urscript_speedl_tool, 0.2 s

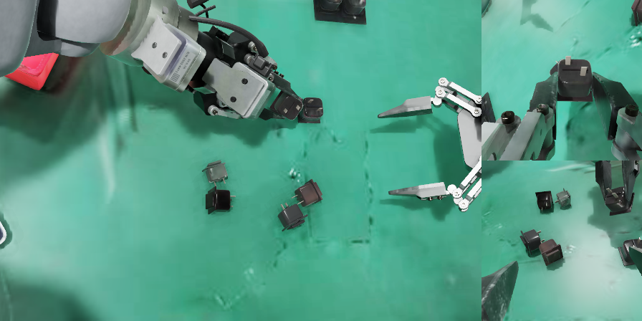R 327 600 199, -83 56 -6, -7 0 100, 88. L 217 631 260, 82 57 -4, -42 55 -73, 27. Camera 697, 24 93 28, 97 -25 0

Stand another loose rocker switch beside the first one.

speedl(in_tool([0.000, 0.000, 0.000, 0.00, 0.00, 0.00]), a=5) # right
rq_move(0) # right
speedl(in_tool([-0.027, -0.008, 0.005, 0.28, 0.12, -1.31]), a=5) # left
rq_move(255) # left
